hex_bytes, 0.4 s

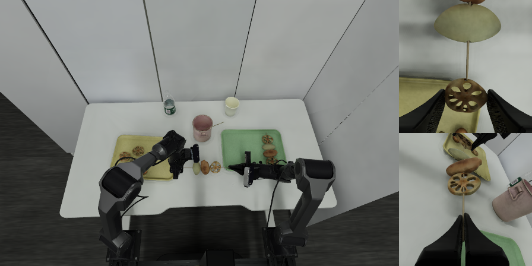R 158 968 392, -87 40 29, 0 -59 81, 1. L -81 954 388, -3 100 -3, 2 -3 -100, 54. Camera 1034, 1 86 50, 100 -2 0

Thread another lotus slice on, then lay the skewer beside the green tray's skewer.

7FD7FD801800800800FFF8E981C7FB9607EE7F07AD
